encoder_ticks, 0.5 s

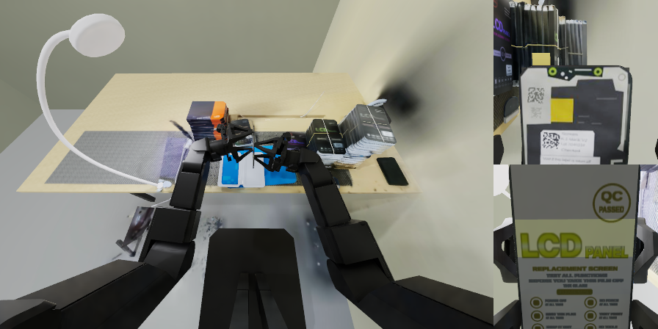R joints -4 7 12 -97 -97 -10 62, 487 -4 169, 26 97 0, 0 0 -100, 70. L joints 10 -4 -7 90 96 9 -68, 528 22 172, 25 -97 2, 0 2 100, 99. Torso joints 25. Base. Camera 219 26 561, 49 1 -87, 1 -100 -1
2000,2122,2190,940,939,1931,2750,70,2159,2002,1970,3074,3143,2155,1273,99,25,0,0,2048

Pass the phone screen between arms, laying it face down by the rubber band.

2000,2122,2190,940,939,1931,2750,59,2162,2007,1947,3074,3142,2155,1297,99,25,0,0,2048
